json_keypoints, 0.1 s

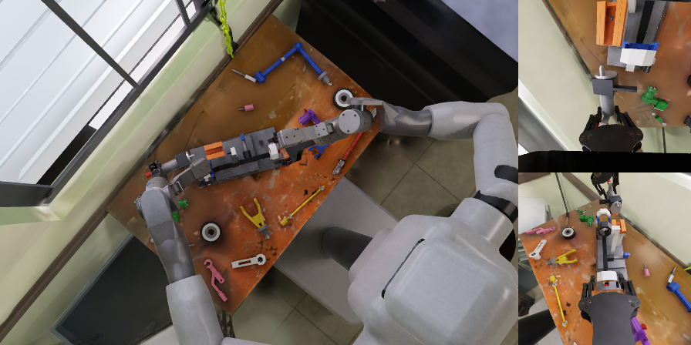R 408 -66 123, 44 61 -65, 82 -58 1, 56. L 617 174 132, 34 -17 -92, -82 42 -38, 30. Camera 368 78 1330, 3 -6 -100, -78 -62 1
{"right": {"points": [355.4, -139.6, 201.2, 377.2, -43.9, 122.3, 439.4, -87.9, 122.8]}, "left": {"points": [576.1, 194.4, 243.1, 596.8, 184.6, 122.7, 638.1, 163.5, 142.0]}}

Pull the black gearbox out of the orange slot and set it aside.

{"right": {"points": [356.1, -138.6, 202.1, 378.0, -42.1, 124.2, 440.8, -86.3, 124.8]}, "left": {"points": [576.8, 211.4, 224.3, 611.4, 197.9, 109.7, 628.5, 191.0, 117.5]}}
